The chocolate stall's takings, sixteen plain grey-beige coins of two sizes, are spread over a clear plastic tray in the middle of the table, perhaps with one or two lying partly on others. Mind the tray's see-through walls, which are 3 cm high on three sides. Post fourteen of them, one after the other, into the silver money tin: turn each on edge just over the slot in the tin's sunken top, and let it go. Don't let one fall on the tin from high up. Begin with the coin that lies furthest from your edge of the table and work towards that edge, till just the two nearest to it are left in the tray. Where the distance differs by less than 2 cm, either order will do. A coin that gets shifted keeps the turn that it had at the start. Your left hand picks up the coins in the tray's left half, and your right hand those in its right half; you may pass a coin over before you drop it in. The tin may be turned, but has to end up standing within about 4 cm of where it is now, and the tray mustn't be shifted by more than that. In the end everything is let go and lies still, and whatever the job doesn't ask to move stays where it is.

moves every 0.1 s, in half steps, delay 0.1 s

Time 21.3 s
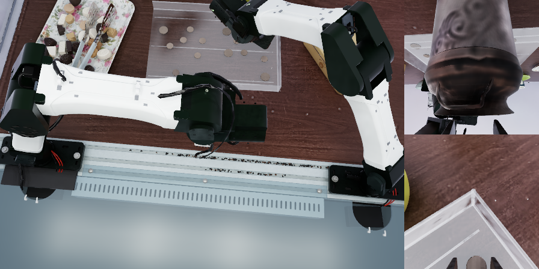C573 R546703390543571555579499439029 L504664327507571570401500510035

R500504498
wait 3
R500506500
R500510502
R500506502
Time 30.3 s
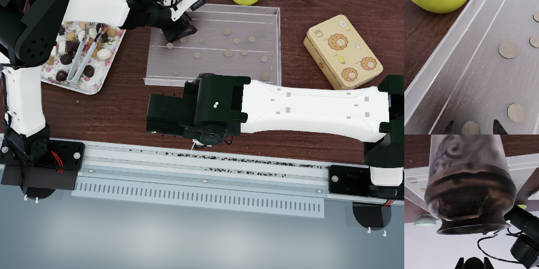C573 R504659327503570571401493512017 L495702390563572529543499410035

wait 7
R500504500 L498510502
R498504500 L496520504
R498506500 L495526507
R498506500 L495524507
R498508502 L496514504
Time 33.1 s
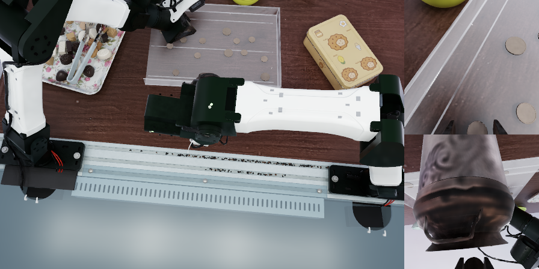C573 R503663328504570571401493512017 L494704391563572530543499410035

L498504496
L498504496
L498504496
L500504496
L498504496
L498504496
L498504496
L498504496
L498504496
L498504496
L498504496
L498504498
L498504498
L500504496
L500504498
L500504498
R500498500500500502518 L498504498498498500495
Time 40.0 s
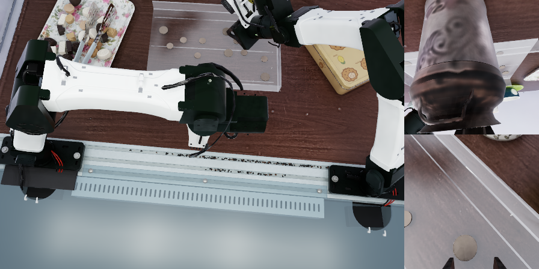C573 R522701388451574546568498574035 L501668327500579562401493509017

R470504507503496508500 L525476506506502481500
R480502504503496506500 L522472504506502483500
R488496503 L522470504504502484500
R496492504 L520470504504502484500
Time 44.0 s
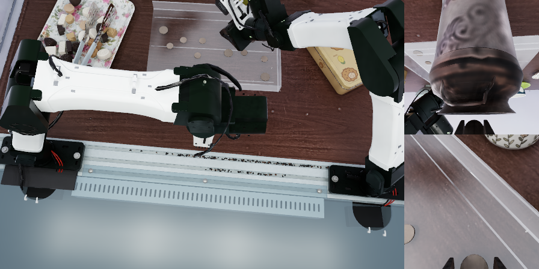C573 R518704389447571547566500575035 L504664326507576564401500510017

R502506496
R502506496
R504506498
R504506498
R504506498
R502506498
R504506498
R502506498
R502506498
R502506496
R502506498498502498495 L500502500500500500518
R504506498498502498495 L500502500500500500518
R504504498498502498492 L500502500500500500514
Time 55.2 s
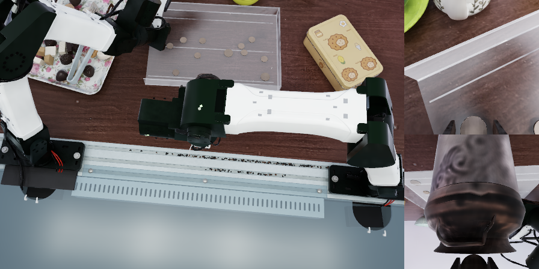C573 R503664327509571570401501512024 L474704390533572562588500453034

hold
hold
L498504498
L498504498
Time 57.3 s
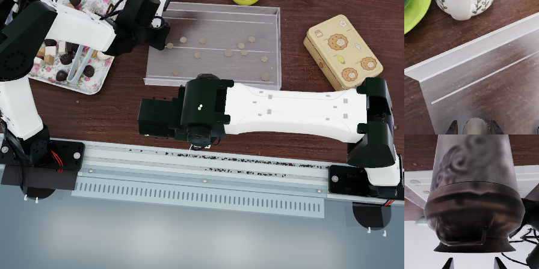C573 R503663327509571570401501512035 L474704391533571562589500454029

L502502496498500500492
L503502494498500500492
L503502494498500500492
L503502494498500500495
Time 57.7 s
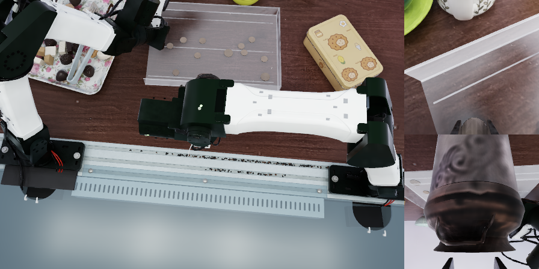C573 R503663327509571570401501512035 L474704391532571562589500454023

L502502496498500500495
L500502498498500500506
hold
R504502500
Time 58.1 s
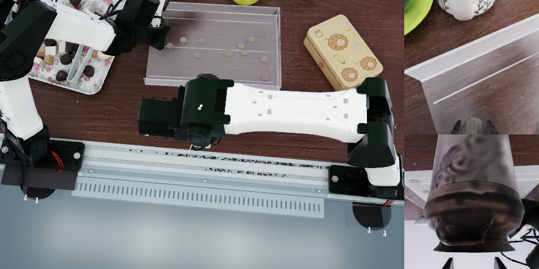C573 R503664327509571570401501511035 L474704391532571562589500454023

R504500500
hold
R502494500
R502494500
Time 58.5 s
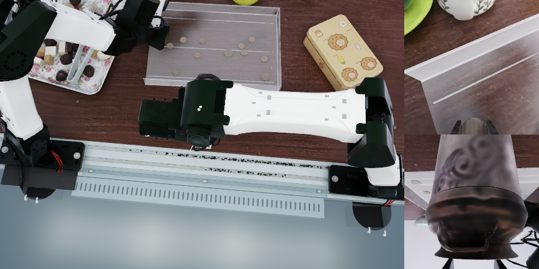C573 R503664327509571570401502511035 L474704391532571562589500454023

R502494500
R502494500
R500494500
R500494500
R500496500
hold
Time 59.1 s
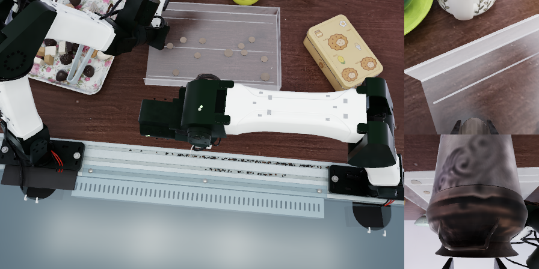C573 R504664327509571570401502511035 L474704391532571562589500454023

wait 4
R504490500
R510480501
R528454503500504502500 L500490498
R547432506500508504500 L500480496
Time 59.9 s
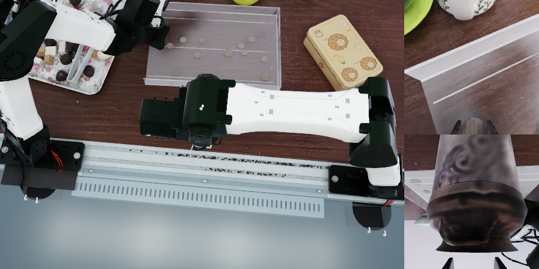C573 R504662327508571570401501511035 L474704391532571562589500454023

R586418516498526520500 L497454484501506506500
R615416529497544536500 L491430473503510512500
R635442544495570557500 L487394449509528531500
R638470556493588571500 L492362436518546547500
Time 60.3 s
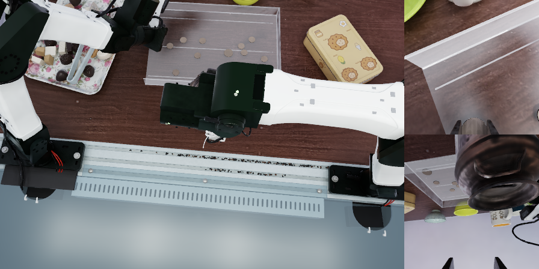C573 R518649329507572569404486524035 L471702386529578556587503451023

R618506557491602581500 L501342426528568566500
R596530557492608589500 L503340423533582577500
R570544560497612595500 L499360420534592589500
R554550561499612599500 L488384417533598597500
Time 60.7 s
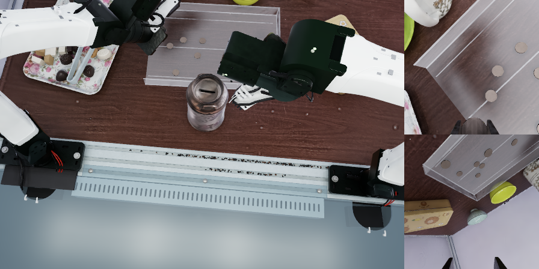C573 R540649338513577563438457565035 L474681372526582551559528425023

R538552565503614602500 L488398419534604601500
R527554570506614604500 L493400422535608599500
R515558575508614606500 L501400430537610595500
R505562580510614606500 L508404435537610591500
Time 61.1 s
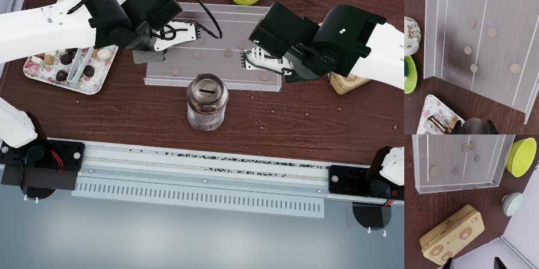C573 R552658348512581558510441580035 L476668355513587548488549414023

R492566583512608605500 L513414445534606587500
R482566586512604605500 L517430450534604585500
R470568589514598603500 L524442458534598581500
R463570594513592599500 L528446459533594577500
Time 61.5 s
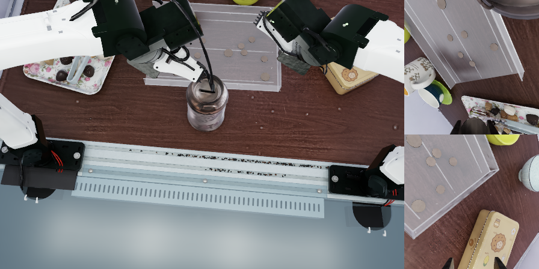C573 R554667356507582557563452561035 L480660345506586550437542435023

R449578597510582591500 L537446464533588569500
R441590600508572586500 L541448468532582563500
R436590594507560574500 L546454472529576558500
R436584588508548564500 L548458471529570554500
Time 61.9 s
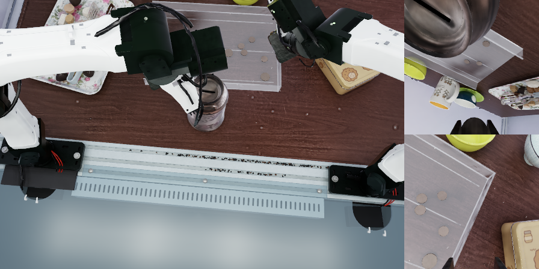C573 R549680368499580559593478531035 L488656337502584555407522471023

R435574580507534550500 L552464475526562544500
R440568572506524538500 L556470475526554538500
R448562563504516526500 L554480479522542524500
R449552559506510520500 L556486481519532514500
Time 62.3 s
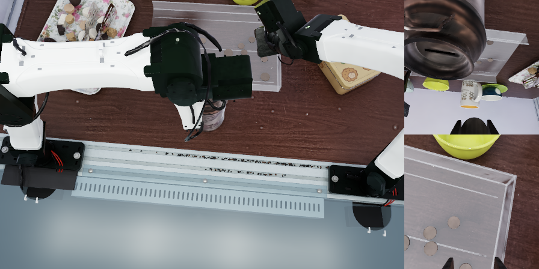C573 R543692374495580560598492519035 L496655330501581558400503497023

R453538557508506517500 L547496484517524506500
R453530555508504517500 L545500488516518501500
R460526546507502515500 L535500493516514497500
R466526541507502513500 L532500497516512495500
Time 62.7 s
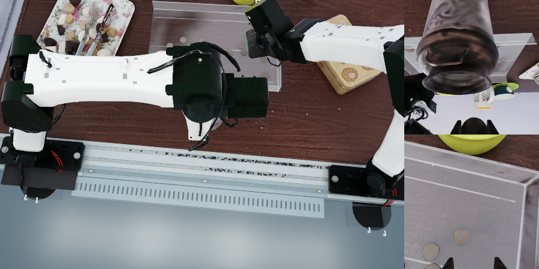C573 R539698378494579560598495517035 L500658326501581559400497505023

R471520535505502512500 L528500503515510493500
R475516530505502512500 L525506506515508493500
R479510528505502510500 L521510508513508493500
R480506526505504510500 L521510508513508493500
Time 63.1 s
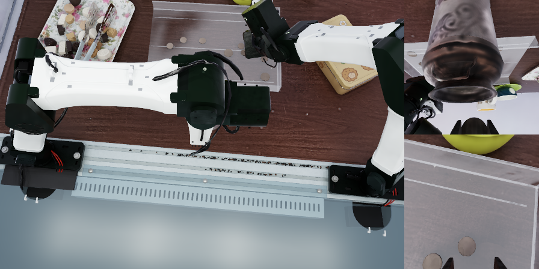C573 R538701379493579561598496518035 L501661326501580560400496506023

R482508524503504508500 L523506510513508491500
R484508524503504508500 L523500510513508489500
R486508523503504508500 L523496510513508489500
R486508525503504508500 L521494508513508489500
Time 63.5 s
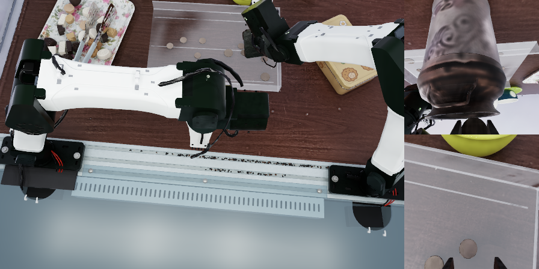C573 R537701380492578562598496517035 L501666326500580560400495507023

R486506521503502508500 L521488508513506489500
R489500515503502506500 L519486508513506489500
R495496509 L519482508513506489500
R499494506 L517482508513506489500
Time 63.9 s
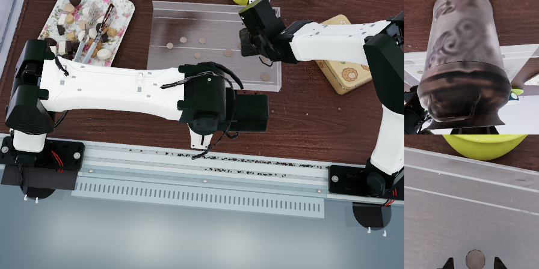C573 R535702382491577563599499516035 L502667326501580560400496507023

L515480509513506491500
L515480509511506491500
L515478507511506491500
L515478507511506491500
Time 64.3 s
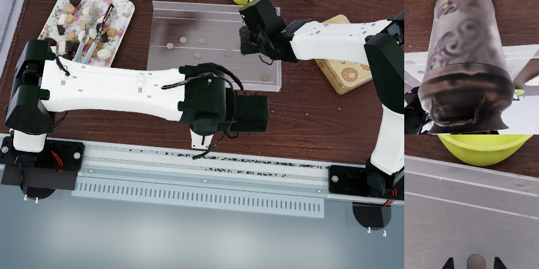C573 R535701383490577563599500516035 L502668326502580560400497507023

L513478507511506491500
L509478505509506493500
L507480505505504493500
L502480504503502494500
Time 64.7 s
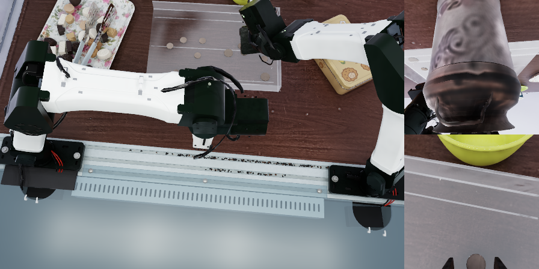C573 R535701383490577563599500516035 L504666326505577564400498510023

L500488502
hold
L498504500
L498508500
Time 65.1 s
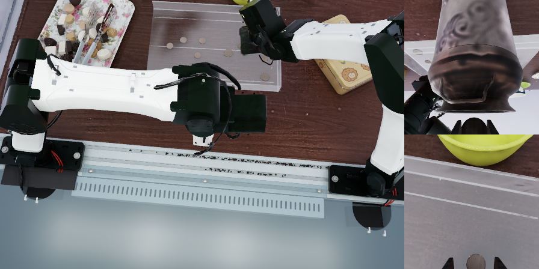C573 R535701383490577563599500516035 L504664327507576564401501510023

L500506498
L500506498
L500504500
L500504500
L500504500
L500504498
L500504500
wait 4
R504504502 L500504498
R509508505 L500504496
R509508505 L500504496
R508514503 L500504496
R504520502 L500504496
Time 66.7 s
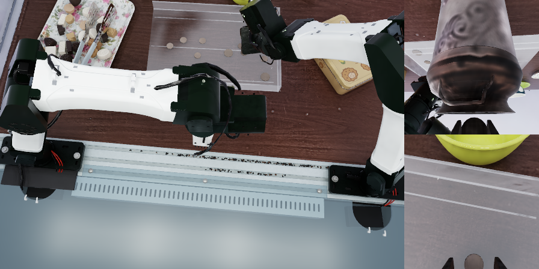C573 R536701383491577563599499515035 L504664327507576564401501510023

R502526502 L500504496
R504526500 L500502496
R504520498 L500502496
R506510497 L500502496
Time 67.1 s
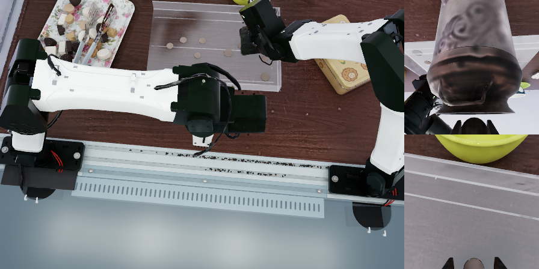C573 R536703383491577563599499515035 L504664327507576564401501510023

R506510497
R506510495
R508510495
R506510495
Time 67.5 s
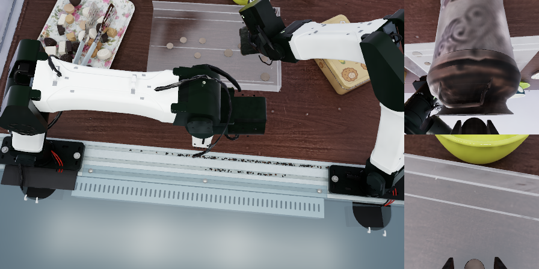C573 R536703383491577563599499515035 L504665326507576564401500510023

R506510495
R508510495
R508510495
R506506497
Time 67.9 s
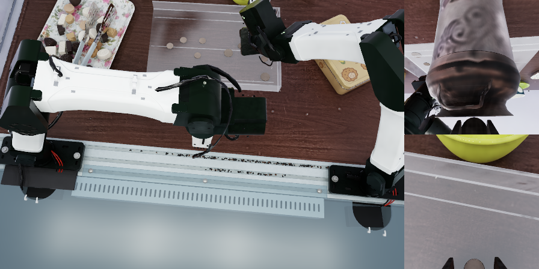C573 R536704383490577563599500516035 L504665326506577564401500510023

R504504498
R504504498
R504504498
R504504498
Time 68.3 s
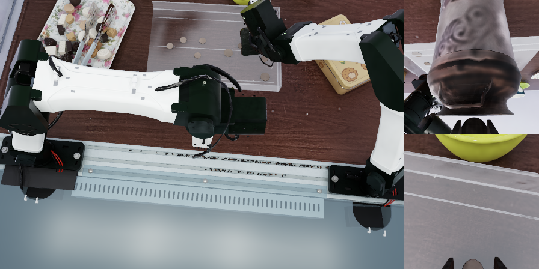C573 R536704383490577563599500516035 L504665326507576564401500510023

R504504496
R504504496
R504504498
R504502498
R504504496
R502502496
R504502498
R504504498
R504502498
R502504496
R502504496
R504502498
R502502498
R502504498498500498495 L500500502500500500514
R502504498498500498495 L500500502500500500512
R504504498498500498492 L500500500500500500509
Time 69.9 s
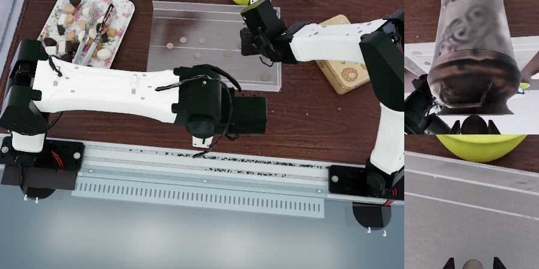C573 R536704383490577563599500516031 L504665326507576564401500510035

R504502498498500498492
R504502498498500498492
R506502497500500498492
R504502498500500498492
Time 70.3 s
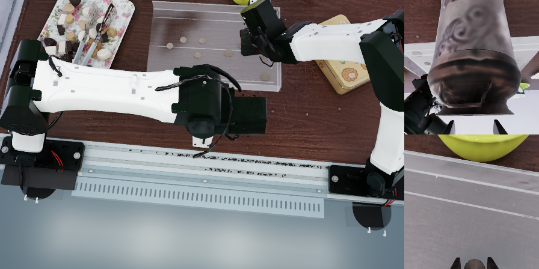C573 R536704383489577563599501516021 L504665326507576564401500510035

R506502499500500498492
R506502499500500498492
R506502497500500498493
R506502499500502498495
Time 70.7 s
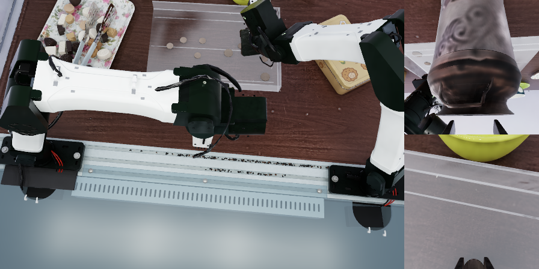C573 R536704383489577563599500517017 L504665326507576564401500510035

R506502497500502498506
R506502497
R506502499
R504502500
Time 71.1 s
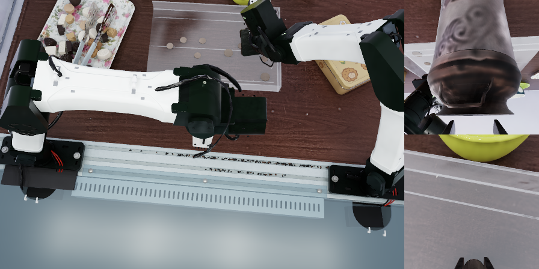C573 R536704383489577563599501517017 L504665326507576564401500510035

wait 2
R504490498 L496490498
R506480495 L490480497
R510456483499494494500 L469458495496496496500
R511432471499488490500 L449440491491494491500
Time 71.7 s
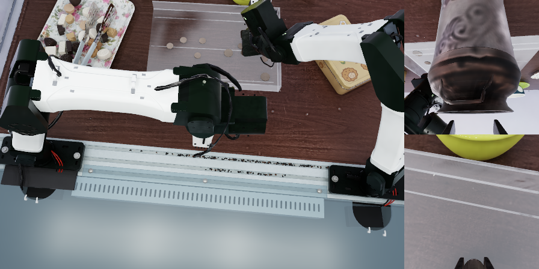C573 R538704382492578562599498516017 L503664326506577564400500510035

R515400444502470474500 L421432495477474470500
R510368431506454461500 L398424501463456451500
R502350415509430445500 L389448518450432436500
R493350402508414433500 L396476532441414429500
